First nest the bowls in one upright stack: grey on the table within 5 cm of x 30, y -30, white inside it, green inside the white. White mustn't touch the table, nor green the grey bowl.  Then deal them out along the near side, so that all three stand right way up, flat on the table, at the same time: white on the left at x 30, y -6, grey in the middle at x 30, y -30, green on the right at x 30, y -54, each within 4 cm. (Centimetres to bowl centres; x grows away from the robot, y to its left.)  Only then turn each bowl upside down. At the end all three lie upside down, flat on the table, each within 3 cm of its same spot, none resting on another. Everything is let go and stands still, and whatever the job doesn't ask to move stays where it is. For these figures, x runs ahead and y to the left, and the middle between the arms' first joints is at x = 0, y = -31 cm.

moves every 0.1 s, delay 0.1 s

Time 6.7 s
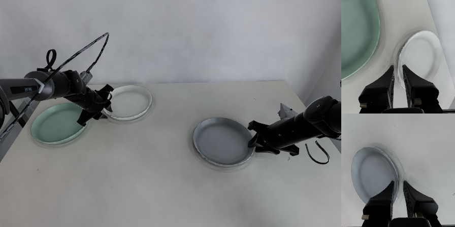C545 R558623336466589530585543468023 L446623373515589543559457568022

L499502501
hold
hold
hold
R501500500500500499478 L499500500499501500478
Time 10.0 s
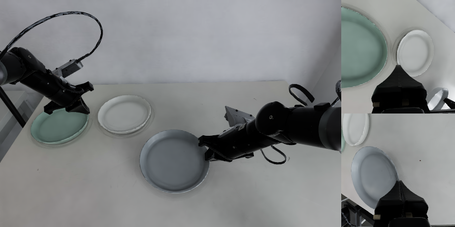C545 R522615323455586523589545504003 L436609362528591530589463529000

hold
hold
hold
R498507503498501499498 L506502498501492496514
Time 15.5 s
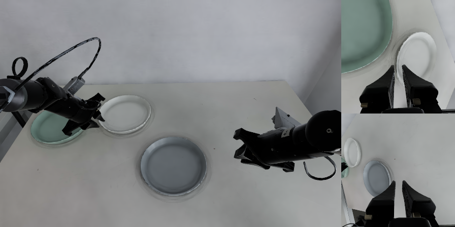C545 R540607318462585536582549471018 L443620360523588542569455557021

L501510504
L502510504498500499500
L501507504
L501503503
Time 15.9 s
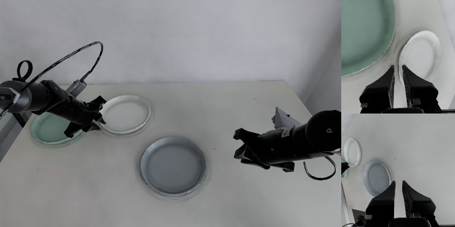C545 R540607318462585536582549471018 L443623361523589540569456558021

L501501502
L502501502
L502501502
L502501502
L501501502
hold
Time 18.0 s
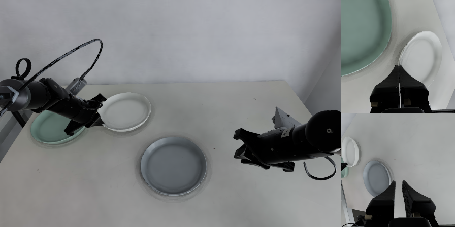C545 R540607318462585536582549471018 L444617361523587544569453555003

L516467483507505501497
L524482474504508501497
L526493472501509501497
L526496471501510501497
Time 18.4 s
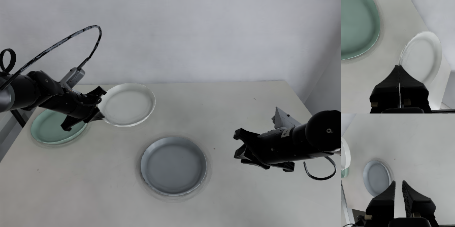C545 R540607318462585536582549471018 L450609354527584547573451547003

L527495472502510501497
L527495473502509501497
L527496473502510501497
L527498473502510501497
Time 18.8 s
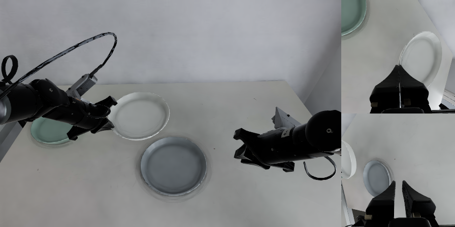C545 R540607318462585536582549471018 L460607343532584543578451538003

L525499475503510501497
L526502474502510501497
L526504475502511501497
L524505477501510501497
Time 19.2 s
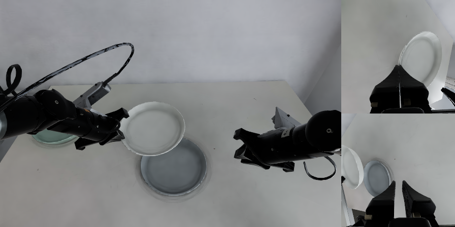C545 R540607318462585536582549471018 L469607332537584539583451526003

L516504485501507501497
L512505489501505501497
L511506491500504501497
L511507491500504501497
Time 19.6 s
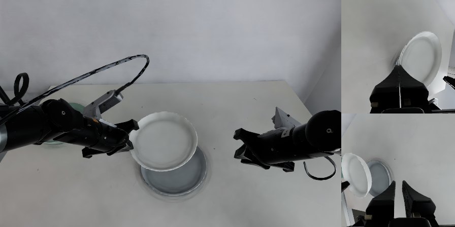C545 R540607318462585536582549471018 L474608326540584535586452518003

L510506492500504500497
L507506494500503500497
L506505496500502501497
L505505496500502501497
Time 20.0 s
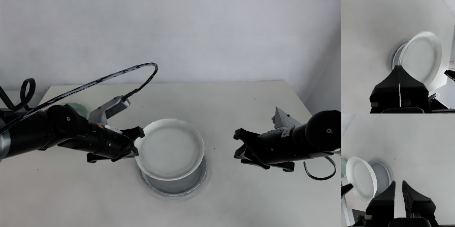C545 R540607318462585536582549471018 L477609323542585532587452513003

L505505497
L504506497501502501497
L504505498
L502504500
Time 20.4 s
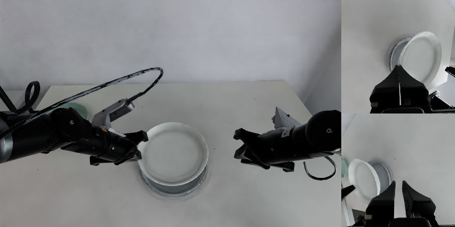C545 R540607318462585536582549471018 L479610321543585531587452511003

L500503501
L499503502
L499503503
L499503503
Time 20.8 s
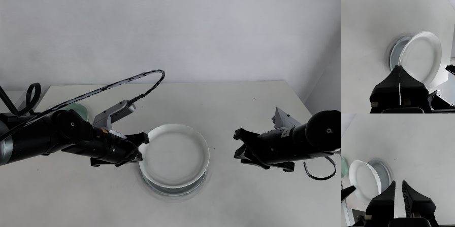C545 R540607318462585536582549471018 L479610320543585531587452510003

L499503503
L500503502
L500503501
L500503500
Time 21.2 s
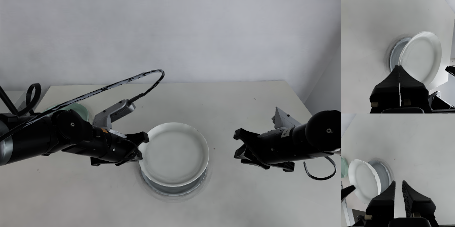C545 R540607318462585536582549471018 L479610321543584532587452510003

L500503500
L500502500
hold
hold
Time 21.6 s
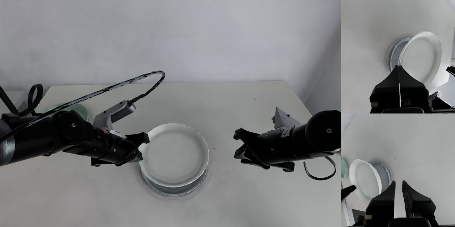C545 R540607318462585536582549471018 L479610321543585532587452511003

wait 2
L499509501497500501497
L499517502494501502497
L499522502493501503497
L500521502493501502497
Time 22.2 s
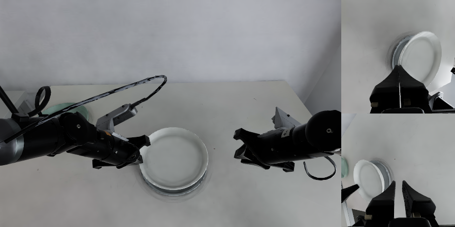C545 R540607318462585536582549471018 L479616321540587527588455513003

L500515501495500501497
L501509501496500501497
L501503501498500500519
L500500500499501500519
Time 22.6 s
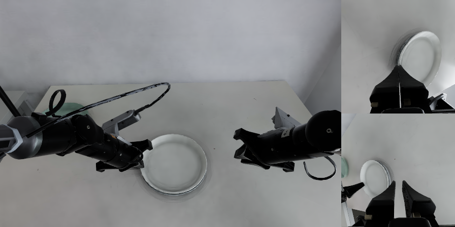C545 R540607318462585536582549471018 L479620321539589524589457515008

L499500499499501500513
hold
hold
hold
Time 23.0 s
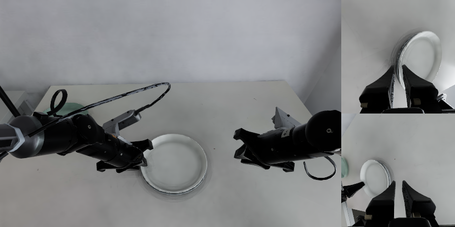C545 R540607318462585536582549471018 L479620321539589524589457515021

hold
L499482499504500498500
L498465499509500496500
L485465504510495496500
L470475507507491498500
